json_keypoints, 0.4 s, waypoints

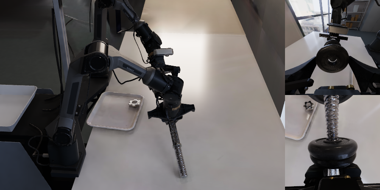R 342 -134 93, 0 46 -89, 97 20 11, 22. L 309 -8 166, 24 -89 -40, -96 -26 2, 94. Camera 327 -1155 841, -7 84 -53, 100 8 0
{"right": {"points": [342.5, -189.3, 198.9, 321.9, -138.0, 90.4, 362.9, -129.4, 94.8]}, "left": {"points": [280.7, 98.1, 214.0, 254.0, -23.4, 167.5, 363.8, 6.6, 165.3]}}

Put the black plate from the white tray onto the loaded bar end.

{"right": {"points": [342.4, -189.4, 198.8, 332.7, -135.8, 91.4, 352.1, -131.7, 93.5]}, "left": {"points": [281.6, 93.8, 211.0, 264.0, -25.0, 163.9, 355.6, -0.3, 162.8]}}
